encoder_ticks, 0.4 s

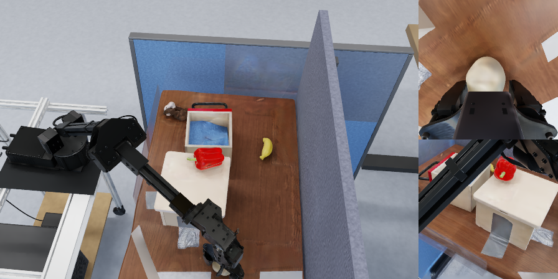R joints -29 51 -35 3 74 -89, 411 -221 26, 0 1 -100, 87 -49 0, 55. Camera 430 -474 834, -10 58 -81, 99 16 -1
1720,2630,1645,2079,2886,1038,55

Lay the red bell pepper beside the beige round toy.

1722,2564,1580,2082,3024,1054,56
